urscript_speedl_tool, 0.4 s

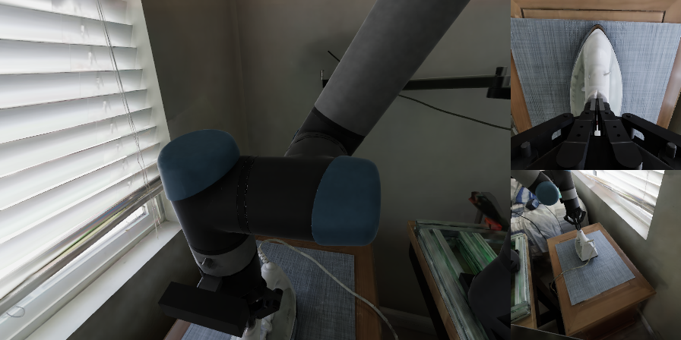R -41 353 274, 6 98 19, -95 0 33, 2. Camera 500, -3 37 93, 100 8 0

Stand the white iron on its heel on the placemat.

speedl(in_tool([0.016, -0.008, -0.007, 0.00, -0.18, 0.00]), a=5)
rq_move(87)
